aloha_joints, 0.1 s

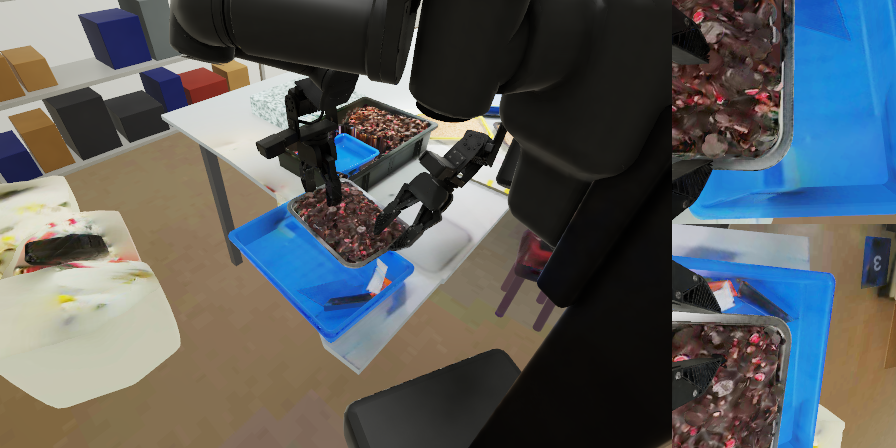R joints 0 -15 61 -125 52 37 67, 183 180 116, -2 67 -74, 91 31 26, 41. L joints -100 52 -121 -114 -119 -63 25, 348 266 106, -12 -3 -99, 94 32 -12, 82. Camera -314 452 657, 70 -23 -67, -32 -95 0
[-1.745, 0.910, -2.105, -1.985, -2.076, -1.092, 0.442, 0.76, -0.003, -0.254, 1.063, -2.183, 0.915, 0.650, 1.170, 0.38]

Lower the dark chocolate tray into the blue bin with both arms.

[-1.783, 0.988, -2.169, -2.014, -2.163, -1.047, 0.522, 0.74, -0.078, -0.185, 1.142, -2.122, 0.911, 0.721, 1.141, 0.36]
